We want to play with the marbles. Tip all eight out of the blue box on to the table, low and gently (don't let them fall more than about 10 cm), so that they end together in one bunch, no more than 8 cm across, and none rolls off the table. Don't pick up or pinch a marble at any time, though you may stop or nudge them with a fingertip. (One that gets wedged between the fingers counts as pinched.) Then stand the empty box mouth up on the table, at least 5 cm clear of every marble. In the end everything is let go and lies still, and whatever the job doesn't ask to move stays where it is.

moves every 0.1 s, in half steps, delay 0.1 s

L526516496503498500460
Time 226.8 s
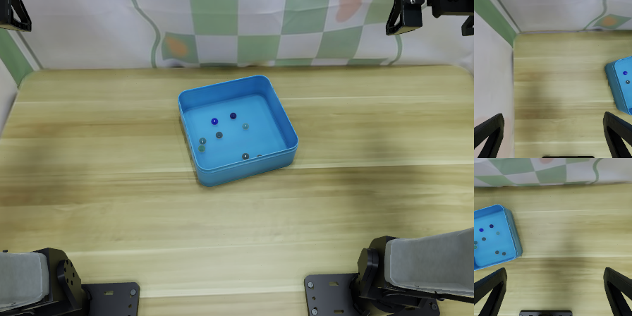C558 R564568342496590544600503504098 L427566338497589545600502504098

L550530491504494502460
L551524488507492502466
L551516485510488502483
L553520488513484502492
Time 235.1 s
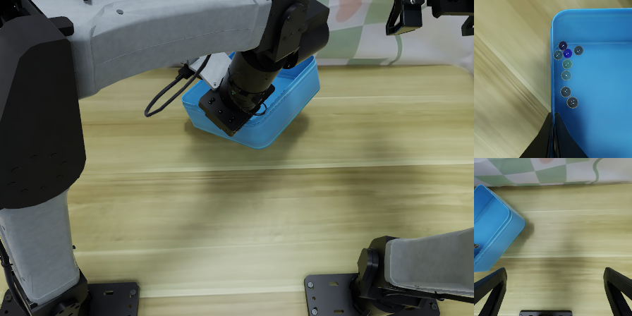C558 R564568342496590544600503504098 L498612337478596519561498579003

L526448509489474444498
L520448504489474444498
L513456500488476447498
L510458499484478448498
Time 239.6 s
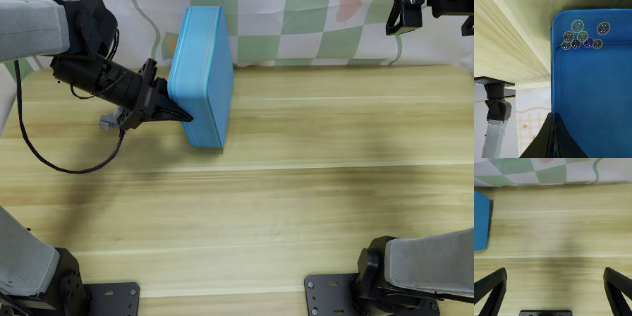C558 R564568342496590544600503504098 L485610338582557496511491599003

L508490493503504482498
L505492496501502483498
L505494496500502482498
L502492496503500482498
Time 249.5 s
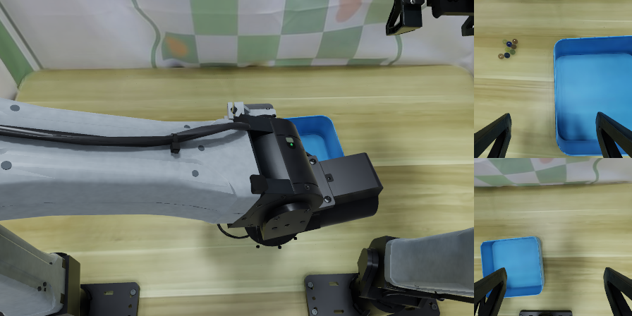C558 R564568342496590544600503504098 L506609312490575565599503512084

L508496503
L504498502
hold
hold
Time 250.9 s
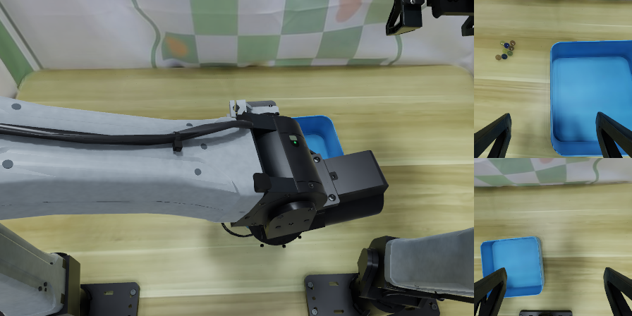C558 R564568342496590544600503504098 L507608313491575566599501513084

done
